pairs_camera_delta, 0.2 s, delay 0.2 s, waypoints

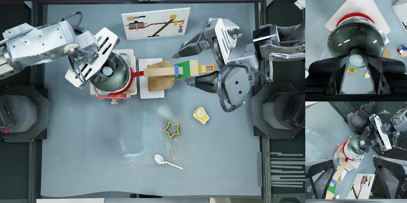R 64 -71 486, -81 13 57, -47 -73 -50, 60. L -124 -84 621, 12 12 99, 61 -79 2, 25. Camera 848, 1 -5 -100

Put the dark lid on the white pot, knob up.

R: position x=+39 y=-51 z=+20 rotation rx=-3.0 ry=+10.9 rz=+6.3 grip=+1 | L: position x=+0 y=+0 z=+2 rotation rx=-0.9 ry=-0.2 rz=+0.3 grip=-25
